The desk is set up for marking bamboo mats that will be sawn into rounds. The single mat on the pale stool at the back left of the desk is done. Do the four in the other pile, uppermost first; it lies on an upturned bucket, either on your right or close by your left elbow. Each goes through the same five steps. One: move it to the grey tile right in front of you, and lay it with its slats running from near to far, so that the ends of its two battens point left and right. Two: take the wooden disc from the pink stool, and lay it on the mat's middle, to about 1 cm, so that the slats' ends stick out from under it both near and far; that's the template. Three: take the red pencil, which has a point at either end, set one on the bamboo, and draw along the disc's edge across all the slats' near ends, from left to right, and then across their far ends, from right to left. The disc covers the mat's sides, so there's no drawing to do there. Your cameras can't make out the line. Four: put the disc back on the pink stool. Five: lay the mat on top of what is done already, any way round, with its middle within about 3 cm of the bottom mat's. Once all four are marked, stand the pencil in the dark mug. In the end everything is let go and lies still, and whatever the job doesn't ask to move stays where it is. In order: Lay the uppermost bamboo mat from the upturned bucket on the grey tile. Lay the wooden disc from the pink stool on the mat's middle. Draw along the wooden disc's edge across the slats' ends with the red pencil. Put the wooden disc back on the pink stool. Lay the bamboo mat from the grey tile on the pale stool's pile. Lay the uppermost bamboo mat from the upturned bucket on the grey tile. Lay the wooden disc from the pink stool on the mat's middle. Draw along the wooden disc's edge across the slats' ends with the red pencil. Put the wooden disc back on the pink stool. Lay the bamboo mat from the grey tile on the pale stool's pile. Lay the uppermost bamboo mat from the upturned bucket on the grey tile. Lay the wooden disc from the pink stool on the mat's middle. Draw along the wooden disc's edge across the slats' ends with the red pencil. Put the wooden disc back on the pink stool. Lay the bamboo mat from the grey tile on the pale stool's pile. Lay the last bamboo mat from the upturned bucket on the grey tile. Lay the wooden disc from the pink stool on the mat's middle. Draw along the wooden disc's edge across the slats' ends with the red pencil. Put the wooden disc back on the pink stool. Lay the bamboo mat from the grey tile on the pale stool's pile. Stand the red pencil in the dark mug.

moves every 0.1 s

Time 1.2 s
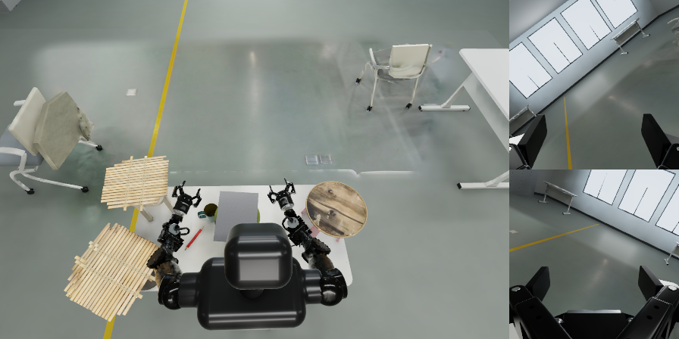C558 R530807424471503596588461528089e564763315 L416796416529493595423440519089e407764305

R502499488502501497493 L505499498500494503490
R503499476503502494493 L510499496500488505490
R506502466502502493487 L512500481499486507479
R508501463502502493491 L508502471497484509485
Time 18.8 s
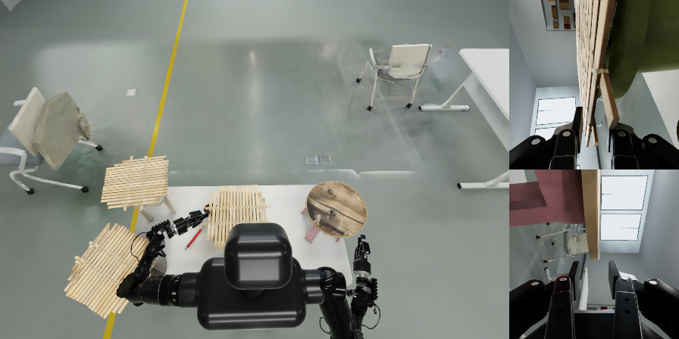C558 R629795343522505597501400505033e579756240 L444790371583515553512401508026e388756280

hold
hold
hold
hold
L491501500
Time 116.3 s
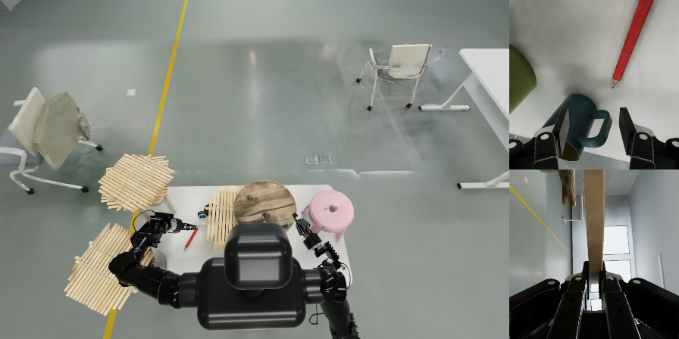C558 R546783367447497585504400499011e580764251 L417831364537590523592467478051e383742296

R462499507500490500490 L500518500500507512500e506501512
R463499508500490499490 L498516502501508512500
R463498507500490500490e505507520 L499517501501507511500
R477498505500494500490e505503514 L500511500500504507500
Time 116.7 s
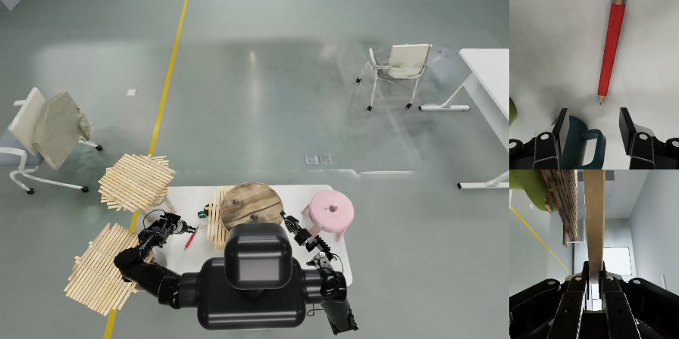C558 R532783369436498577504400500011e581766258 L416838363524595520594482470051e385743300

R482499504501495499490 L500509501500504506500
R481500504500494499490 L498510500501504507500
R478499503500494499490 L500511499501504506500
R483498503500496499490 L501508499500503505500
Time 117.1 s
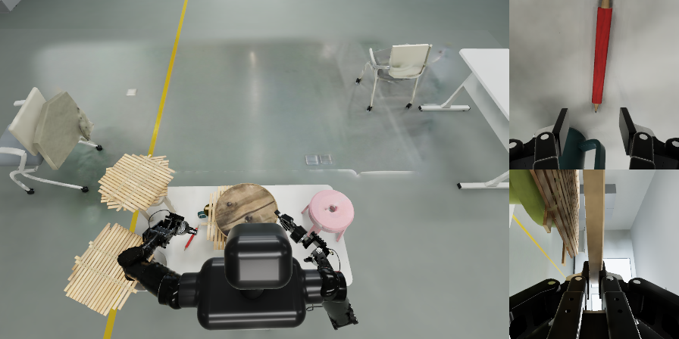C558 R525783370431499572502400501011e581768262 L415842363517597520593491465051e386745301

R486499503500497500490 L500507499500503504500
R488498502501497500490 L500506500500503504500
R488500501500497500490 L500506501500502504500e503498507
R489500501500497500490 L500505501500502503500e503498507
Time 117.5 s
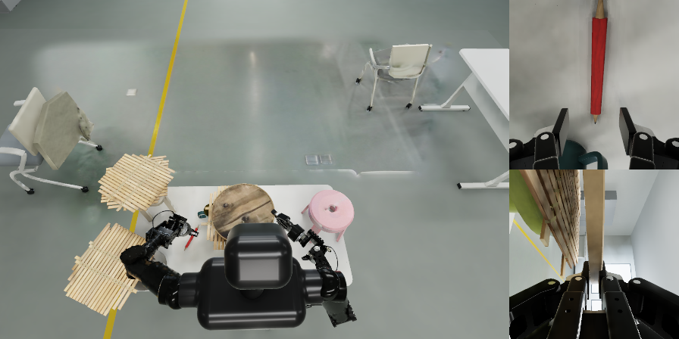C558 R521783370429499570501400500011e581768264 L415845362512598518592496462051e388746303

R490499501 L499502504501502503500
R490499501500498499490 L499503502501502503500
R490499501500497499490e503500507 L500505500500502503500
R493498501e504500506 L501503500
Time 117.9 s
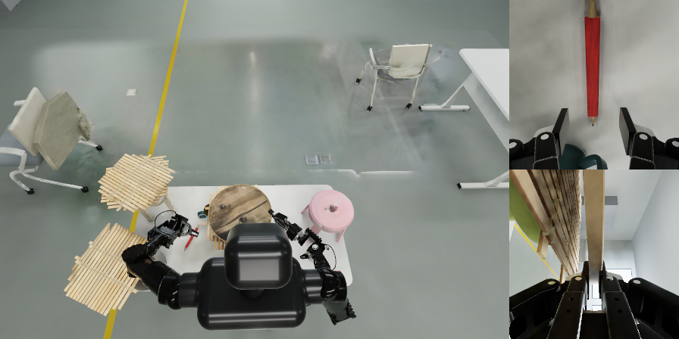C558 R518783371426500568500400500011e581769266 L414846362509598519592500460051e389746304

R498499501
hold
hold
R498500501
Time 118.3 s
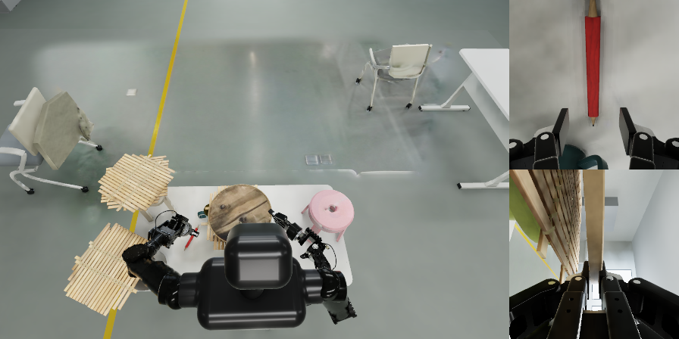C558 R518783371426500568500400500011e581769266 L414846363508598519592500460051e389746304

R498500501
hold
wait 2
R500506500
R500512500
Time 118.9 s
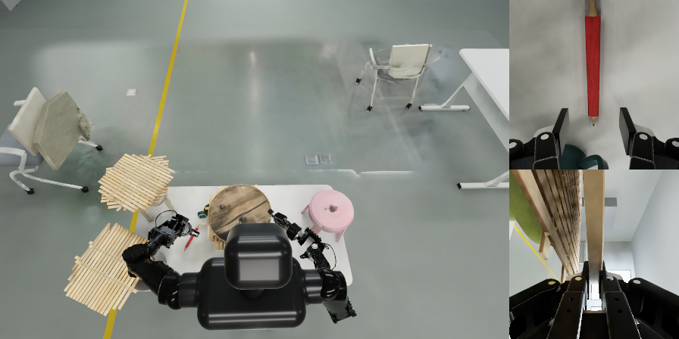C558 R518784371426500567500400500011e581769267 L414846363508598519591500460051e389746304

R500514500
R500511500
R500510500
R499512500
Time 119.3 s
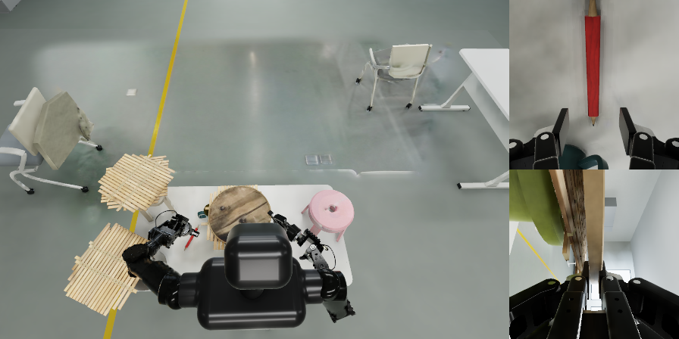C558 R518788371426499567501400500011e580769268 L414846363508598519591500460051e389746304

R499509500499500499514
R500506500499500499514
R500503500500500499512
R500503500
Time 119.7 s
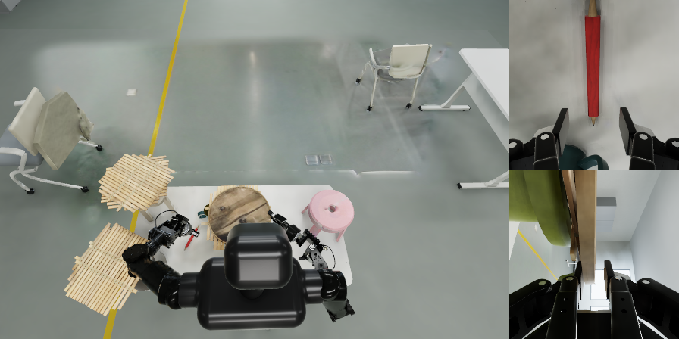C558 R517789371426499567501400499024e580770268 L414846363508598519591500460051e389746304

R500504500
R500504499
R501504499
R507503500
R513502500
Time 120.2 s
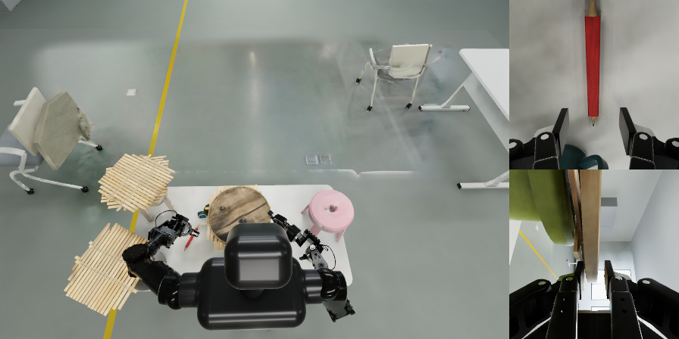C558 R519789371426499567501400500024e581769268 L414846363508598519591500460051e389746304

R517500500
R516500499
R509495499
R502490499
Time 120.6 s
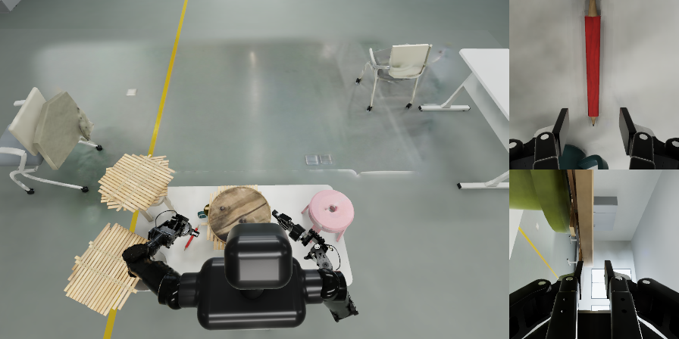C558 R523788371426500568500400500024e583768268 L414846363508598519591500460051e389746304

R495492499
R492498499
R490501499
R489500499
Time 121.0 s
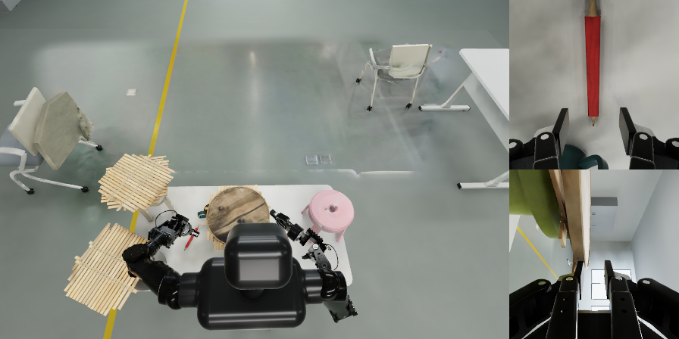C558 R520786371426500568500400500024e583768268 L414846363508598519591500460051e389746304

R504499500
R519498500
R531499501498500498500e523488500
R534500499496500496500e526485499
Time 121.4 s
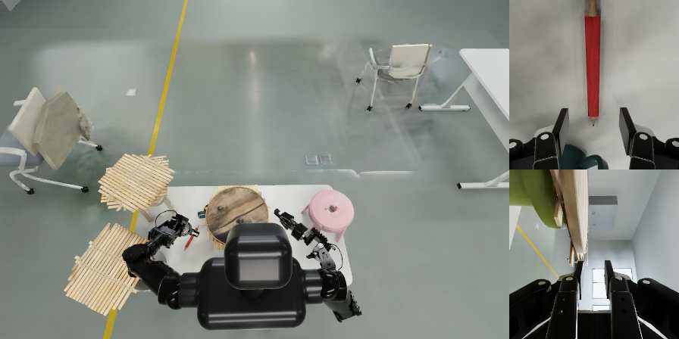C558 R527785372426501568500400501024e586766268 L414846363508598519591500460051e389746304

R536499499496500495500
R534499499497500495500
R521500498498500497500
R518500498498499497506
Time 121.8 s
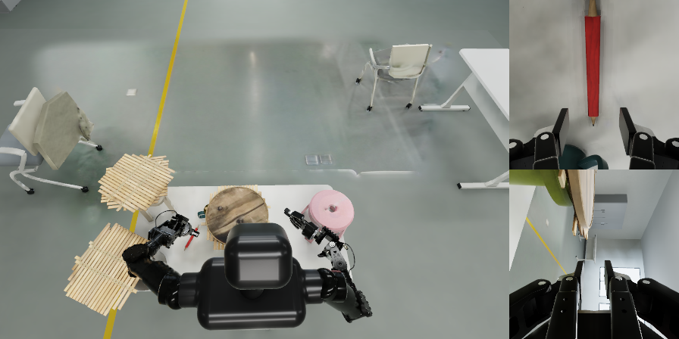C558 R538784372427506568496400505024e593762267 L414846363508598519591500460051e389746304

R519500498497499497506
R521500500498500497505
R515501499
R513500499498500498500
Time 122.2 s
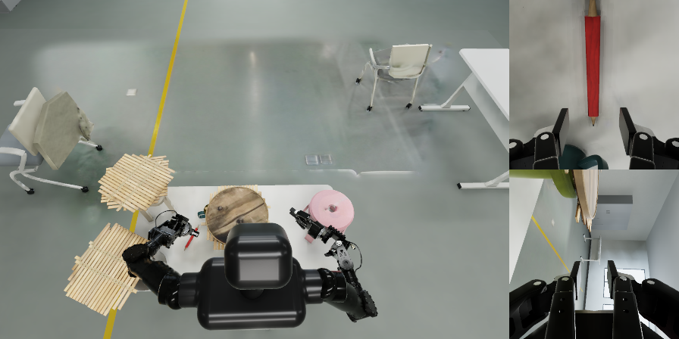C558 R545784372427510567493401507030e597759267 L414846363508598519591500460051e389746304

R511500499
R509500499
R508500499e510491501
R508499500499500499500e511490502
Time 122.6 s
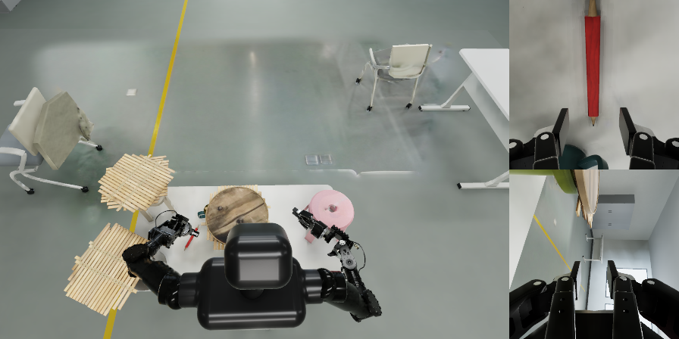C558 R548784372427511567492401509030e599756268 L414846363508598519591500460051e389746304

R509500500
R508500500499500498500
R505500500
R502500499
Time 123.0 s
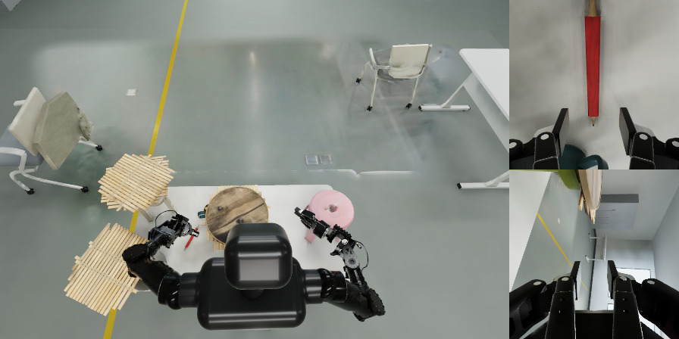C558 R550784372427513567491401510030e601755268 L414846363508598519591500460051e389746304

hold
hold
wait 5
L501510503
L502521506500501500500
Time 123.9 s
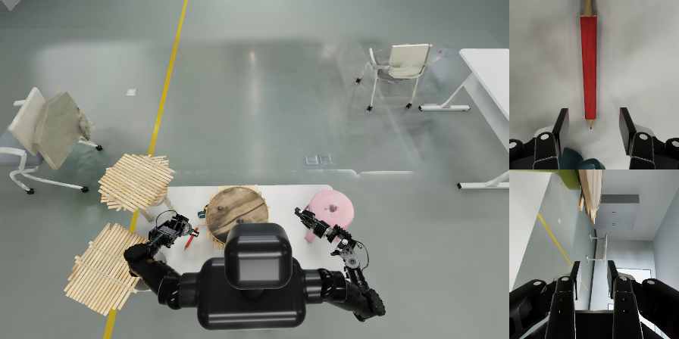C558 R550784372427514567490401510030e601754268 L414847363508598519592500460052e390747305

L505523506
L506519505
L505513503
L504509502
